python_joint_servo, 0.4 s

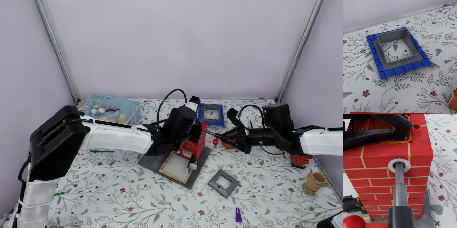R joints 22 84 40 8 -36 -20, 317 -166 149, 41 78 -47, 88 -47 -3, 18. L joints -59 120 83 12 -28 -13, 372 -59 174, 83 -44 -35, -47 -88 0, 36. Camera -184 17 678, 77 1 -64, 1 -100 -1
right.servo_j([0.376, 1.467, 0.704, 0.141, -0.621, -0.349])
right.gripper.move(0.018)
left.servo_j([-1.026, 2.098, 1.457, 0.207, -0.494, -0.218])
left.gripper.move(0.036)

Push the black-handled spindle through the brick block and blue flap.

right.servo_j([0.405, 1.508, 0.744, 0.157, -0.598, -0.324])
right.gripper.move(0.005)
left.gripper.move(0.023)
